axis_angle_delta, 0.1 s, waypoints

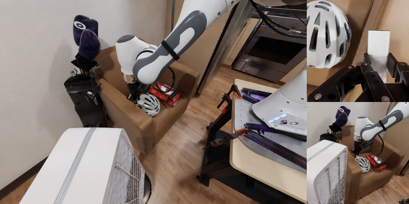R 675 230 63, 0 0 -100, -8 100 0, 30. Camera 390 549 534, 31 -57 -76, -88 -47 0

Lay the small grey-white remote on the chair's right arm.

position: -0.2 0.3 0.3; rotation: 0.25 0.47 -0.85 0.9; gripper: 0.0
